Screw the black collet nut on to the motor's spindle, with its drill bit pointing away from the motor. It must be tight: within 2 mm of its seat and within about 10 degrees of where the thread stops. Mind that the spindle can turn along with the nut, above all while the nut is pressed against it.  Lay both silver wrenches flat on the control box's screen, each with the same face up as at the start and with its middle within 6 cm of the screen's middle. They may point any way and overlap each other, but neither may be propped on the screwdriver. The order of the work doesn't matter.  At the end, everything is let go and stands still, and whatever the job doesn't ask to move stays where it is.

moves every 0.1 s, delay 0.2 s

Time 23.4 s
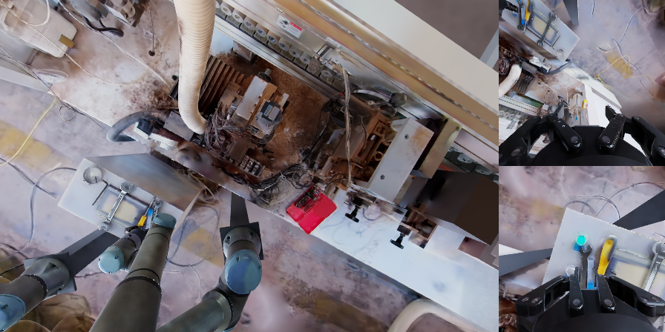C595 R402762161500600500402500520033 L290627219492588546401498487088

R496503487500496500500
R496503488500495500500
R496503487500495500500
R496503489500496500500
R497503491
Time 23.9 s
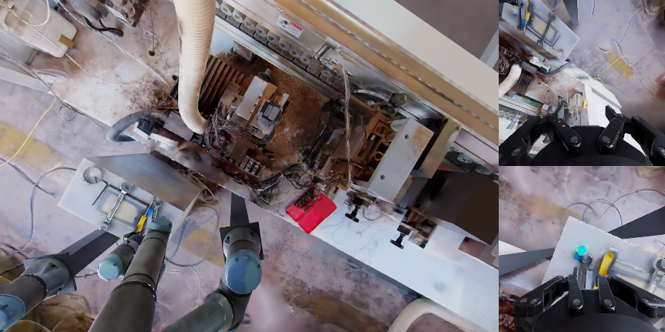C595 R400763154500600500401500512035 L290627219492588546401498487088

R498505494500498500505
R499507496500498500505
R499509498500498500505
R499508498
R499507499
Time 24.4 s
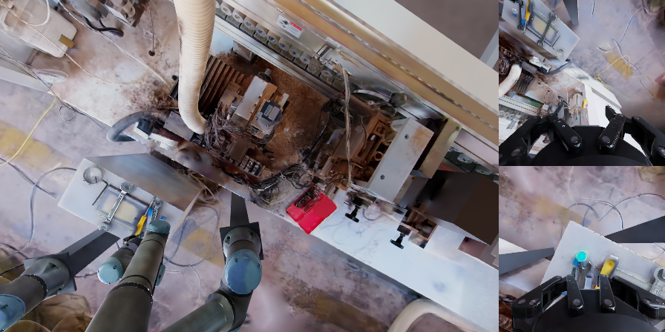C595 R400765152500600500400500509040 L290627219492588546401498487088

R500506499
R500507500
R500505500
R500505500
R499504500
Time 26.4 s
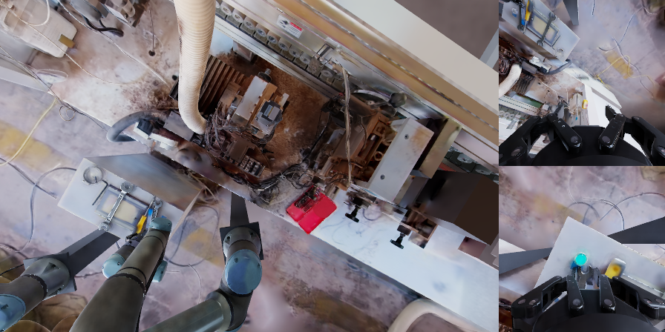C595 R399772151500600500400500509040 L290627219492588546401498487087

hold
R500501500500500500460
R500501500500500500460
R500501500500500500462
R501501500500500500466
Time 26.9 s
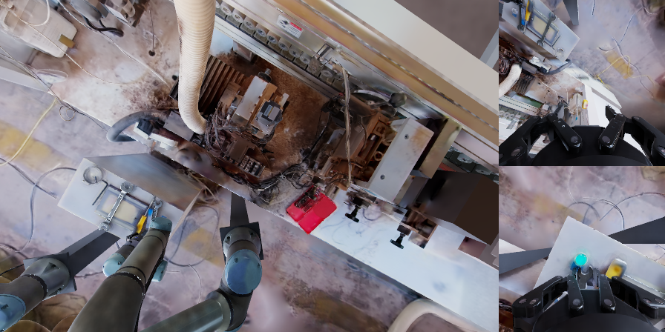C595 R399772151500600500400500509036 L290627219492588546401498487087

R501501500500500500466
R501501500500500499466
hold
hold
hold
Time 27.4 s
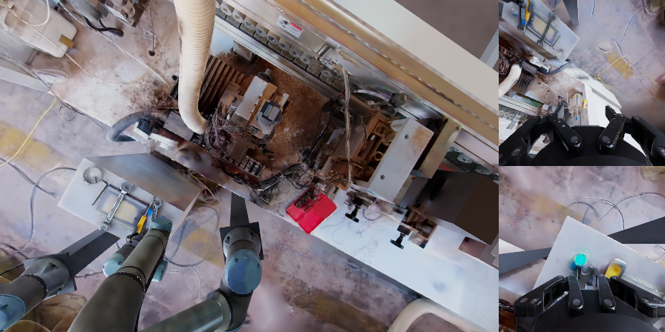C595 R399772151499600500400499508035 L290627219492588546401498487087

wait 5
R502500500500504500490
R502500501500508500490
R502500502500511500490
R502500502500510500490
R502500501500509500490
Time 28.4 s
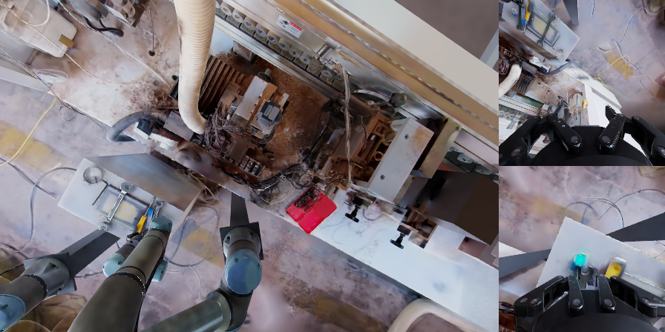C595 R399772152500600500401500516035 L290627219492588546401498487087

R501500500500509500490
R501500500500506500490
hold
R500500500500500500514
R500500500500500500506
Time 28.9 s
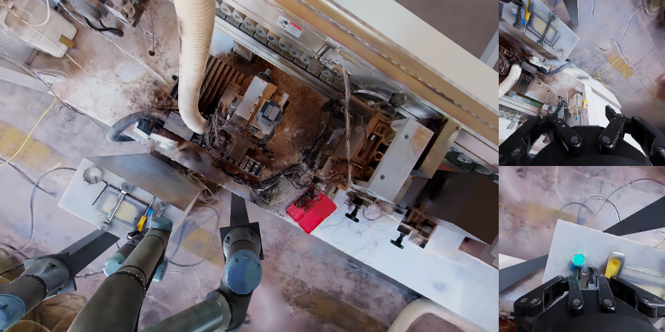C595 R400772152499600500404499527035 L290627219492588546401498487087

R500500500500500500506
hold
hold
hold
hold
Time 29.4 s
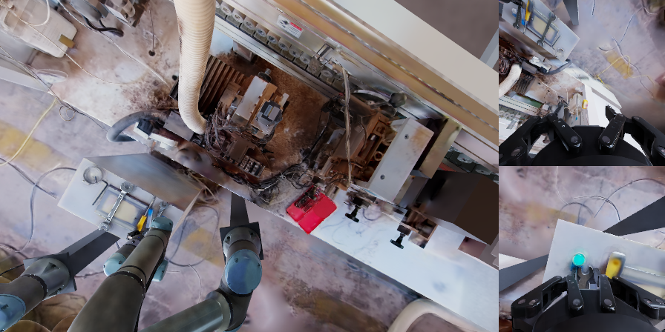C595 R400772152500600500404499527041 L290627219492588546401498487087

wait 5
R500494500
R500488500
R500488500
R501488501
R501487502
R501486502
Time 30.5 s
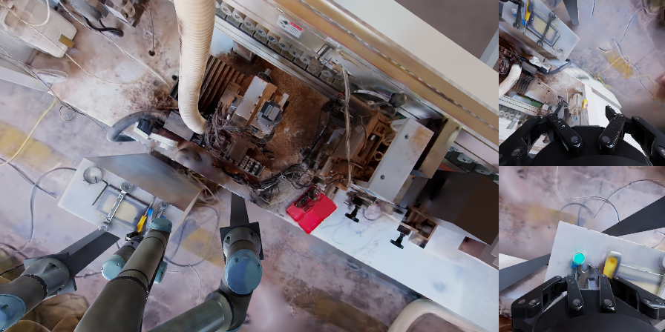C595 R400769152499600500404499527041 L290627219492588546401498487087

R503490506500502500500
R506493511500503499500
R507494514500504500500
R506495512500503500500
R506497512500503500493
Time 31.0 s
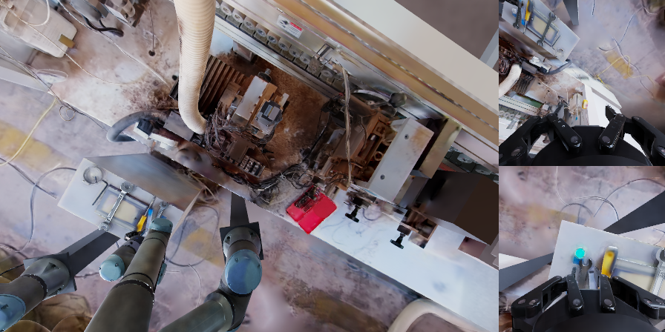C595 R401764155500600500404500529041 L290627219492588546401498487087

R506498513500503500493
R508499515500504500493
R507498515500504500500
R505498510500503500500
R504498509500503500500
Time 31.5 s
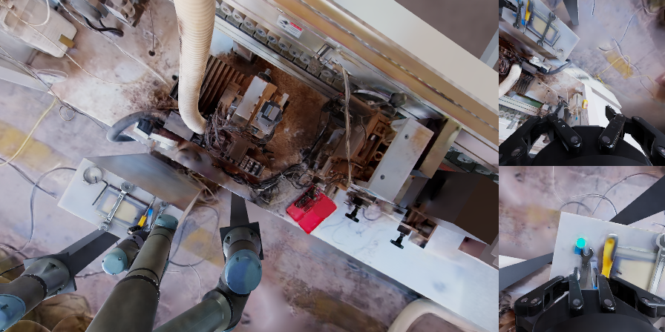C595 R405763161500600500406500535034 L290627219492588546401498487087

R505499509
R505499511500503500500
R505499510
R504499509500503500500
R504499508
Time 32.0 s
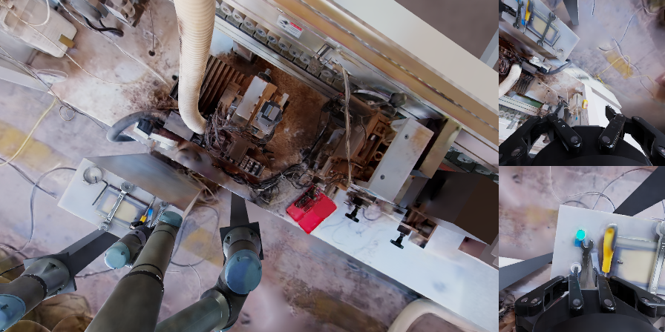C595 R407763165500600500408500538033 L290627219492588546401498487087

R503499506
R502499506500502500493
R502499506500502500493
R503499506500502500494
R503499505
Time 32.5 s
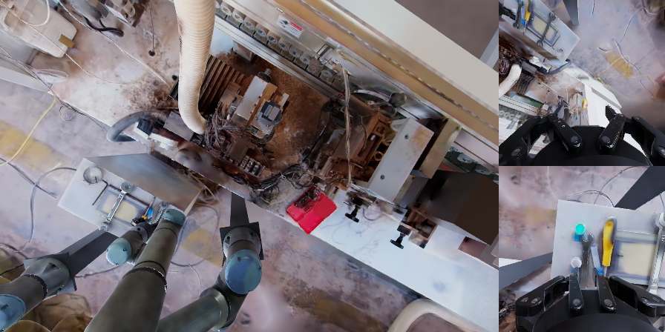C595 R409763169500600500409500542026 L290627219492588546401498487087

R502499505500501501500
R501499504
R501499504500502500500
R501499503
R501500503
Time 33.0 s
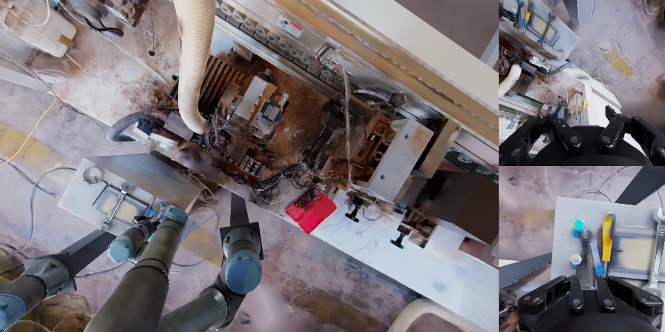C595 R410763171500600500410500543026 L290627219492588546401498487087

R501500503
R501500503
R502500503
R502500503500501500500
R502499503
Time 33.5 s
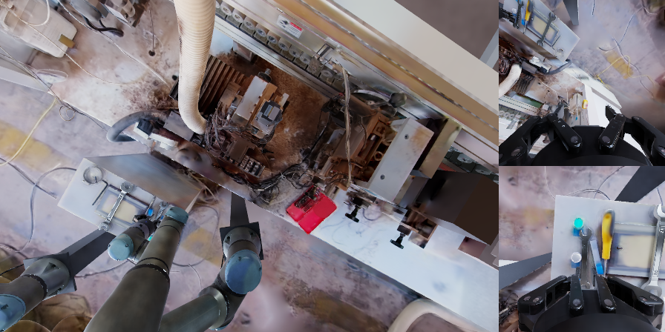C595 R410762172500600500410500544026 L290627219492588546401498487087

R501499503
R501499502
R502500502500501500500
R502500502
R501500503
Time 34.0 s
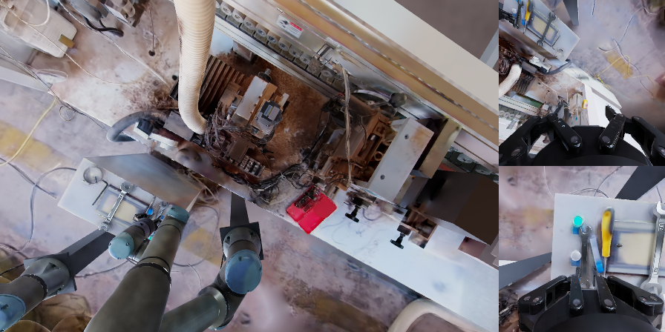C595 R411762173500600500411500545026 L290627219492588546401498487087

hold
hold
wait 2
R500505500
R500510500
R501514500
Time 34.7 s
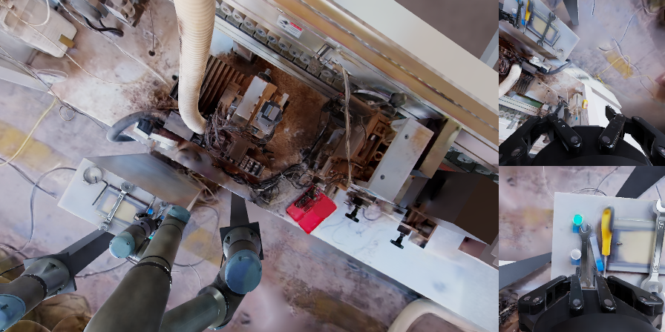C595 R411762174500600500411500546026 L290627219492588546401498487087

R500513501
R500513501
R500514501
R500512501
R500510501
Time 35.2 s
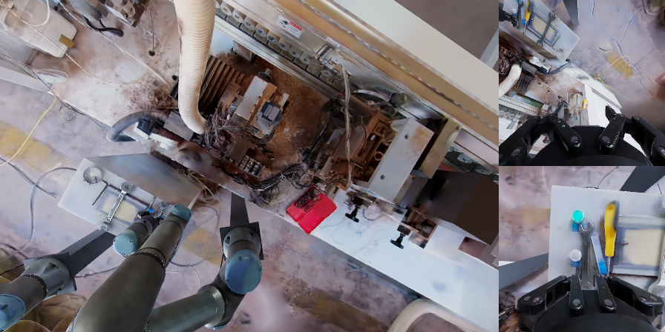C595 R412769174500600500411500546026 L290627219492588546401498487087

R499507501
R500507500
R500504500
hold
R500500500500500500474
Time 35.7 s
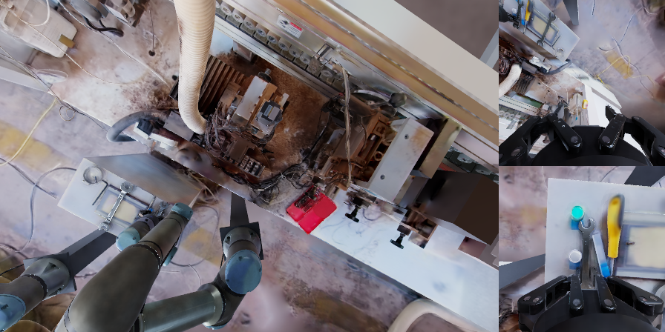C595 R412772174500600500411500546026 L290627219492588546401498487087

R500500500500500500474
R500500500500500500476
R500500500500500500484
R500500500500500500484
R500500500500500500484
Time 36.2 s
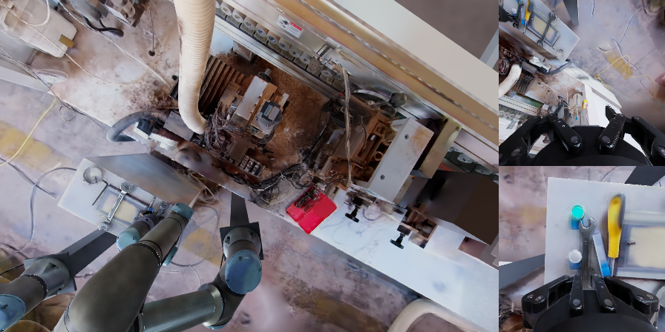C595 R412772174500600500411500546017 L290627219492588546401498487087

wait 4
R500495500
R500490500
R499485500
R499485500
R499484500
R500485500
R500485500
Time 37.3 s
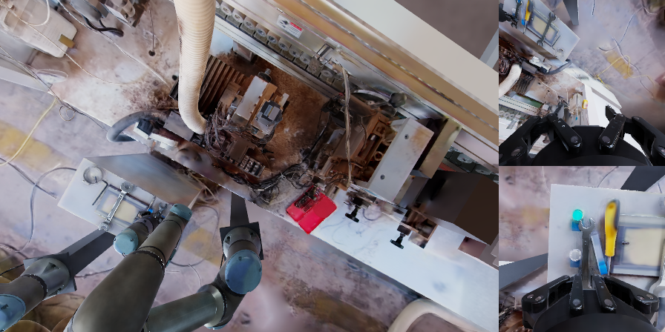C595 R412768174500600500411500546017 L290627219492588546401498487087

R500485500
R500485500
R500486500
R500492500
R500496500
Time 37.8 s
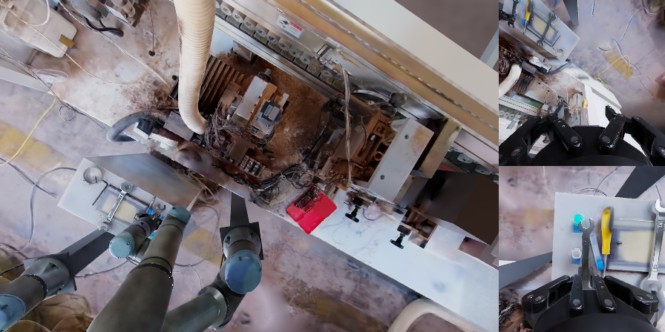C595 R412761174500600500411500546017 L290627219492588546401498487087

hold
hold
R492501503
R472503509500501500490
R447506517500502500490
R429506520500503500490
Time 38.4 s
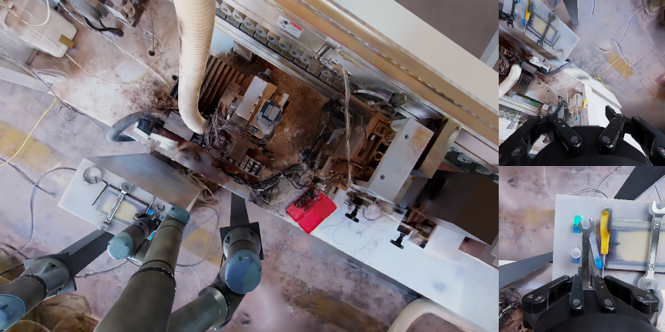C595 R410760175500600500411500546017 L290627219492588546401498487087

R424506519500503500490
R432504514500503500490
R454502508
R480501502
R495500500
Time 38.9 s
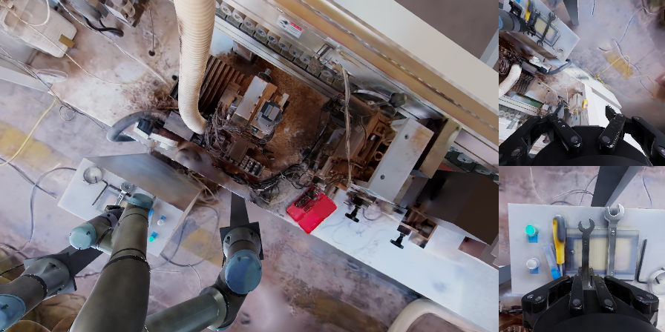C595 R380762183500600500413500549017 L290627219492588546401498487087

R500501499
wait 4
R500505500
R500510500
R500513500
R499513500
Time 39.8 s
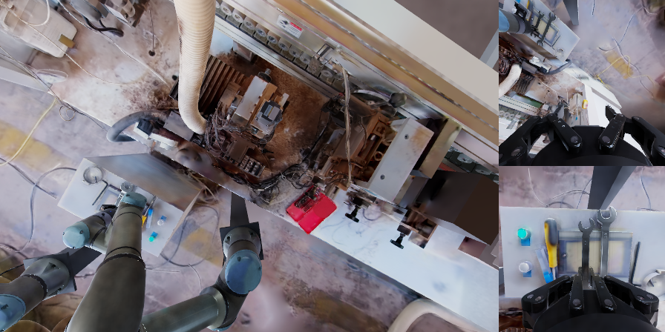C595 R377763183500600500413500550017 L290627219492588546401498487087

R499508500
R499507500
R499506501
R500507501
R500506500
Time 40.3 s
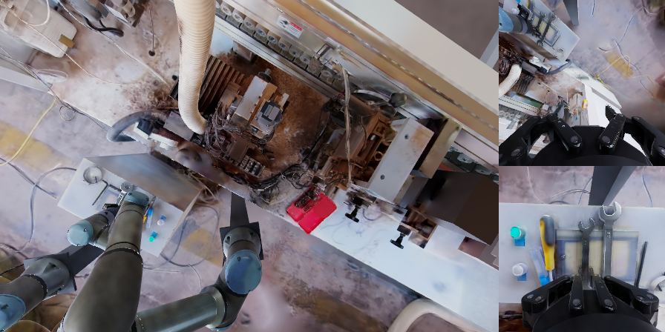C595 R377768183500600500413500550017 L290627219492588546401498487087

R500503500
hold
R499500501500500500514
R499500501500500500507
R500500500500500500507
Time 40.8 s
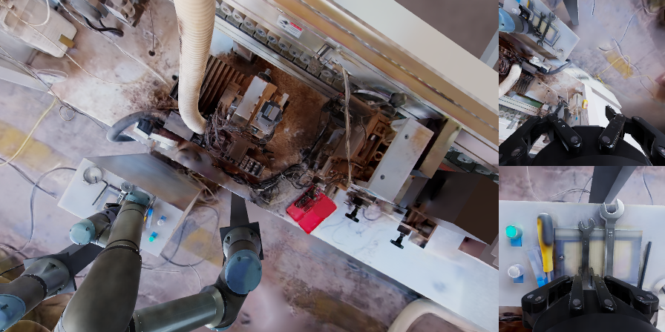C595 R377770183500600500413500550017 L290627219492588546401498487087

R501500500
hold
hold
hold
hold
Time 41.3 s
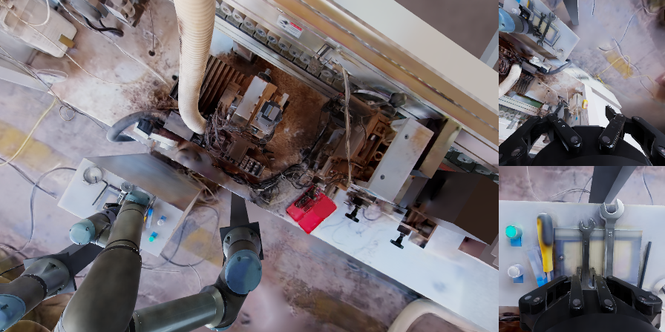C595 R377770183500600500413500550023 L290627219492588546401498487087

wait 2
R500495500
R500490500
R500486500500500500519
R500486500500500500519
R500486500500500500517
R500486500500500500505
R500491500
R500496500
